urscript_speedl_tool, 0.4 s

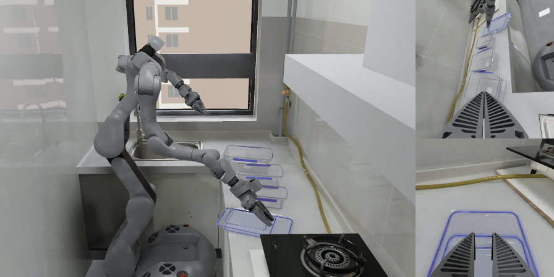R 289 944 1467, 68 69 -25, -35 0 -94, 35. L -15 648 2218, 63 61 -48, -72 69 -8, 0. Base. Camera 978, 0 34 94, 100 0 0

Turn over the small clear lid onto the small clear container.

speedl(in_tool([-0.048, -0.007, -0.051, 0.04, 0.00, -0.03]), a=5) # right
rq_move(178) # right
speedl(in_tool([0.000, 0.000, 0.000, 0.00, 0.00, 0.00]), a=5) # left
rq_move(255) # left
set_base([0.000, 0.000, 0.000])
